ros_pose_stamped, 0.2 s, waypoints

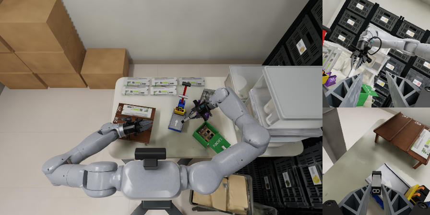R 383 -220 208, -20 67 -71, 88 44 17, 14. L 308 17 278, 15 -97 19, -86 -3 52, 33. Camera -91 -32 1212, 48 -1 -88, -1 -100 1
right_pose: {position: {x: 0.3830, y: -0.2196, z: 0.2080}, orientation: {x: -0.461, y: -0.802, z: -0.262, w: 0.275}}
right_gripper: {position: 0.0136}
left_pose: {position: {x: 0.3083, y: 0.0171, z: 0.2777}, orientation: {x: 0.579, y: -0.268, z: 0.424, w: 0.642}}
left_gripper: {position: 0.0332}

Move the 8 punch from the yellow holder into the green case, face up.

right_pose: {position: {x: 0.3779, y: -0.3187, z: 0.1912}, orientation: {x: -0.431, y: -0.888, z: -0.110, w: 0.117}}
right_gripper: {position: 0.0000}
left_pose: {position: {x: 0.3015, y: 0.0167, z: 0.2772}, orientation: {x: 0.663, y: -0.116, z: 0.296, w: 0.677}}
left_gripper: {position: 0.0338}
